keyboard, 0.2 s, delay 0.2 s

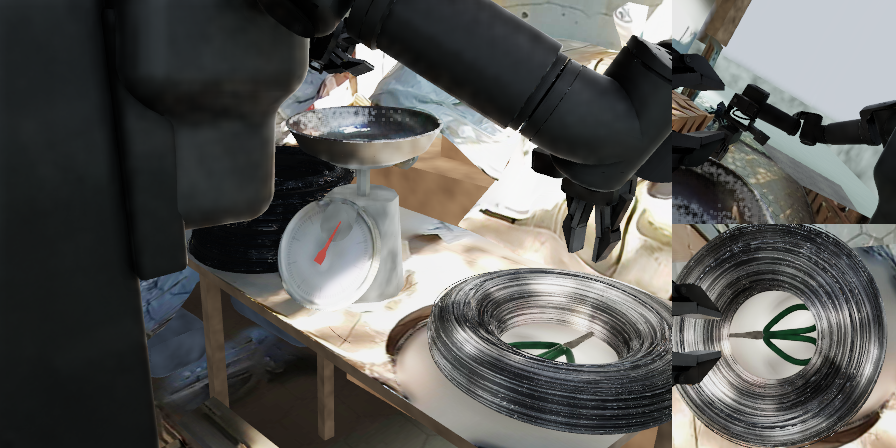R 354 377 860, 0 100 1, -59 -1 81, 31. L 55 136 1100, 61 0 -80, -40 86 -30, 41. Camera 540, 0 37 93, 100 0 0

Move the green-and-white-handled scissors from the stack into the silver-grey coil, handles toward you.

esc
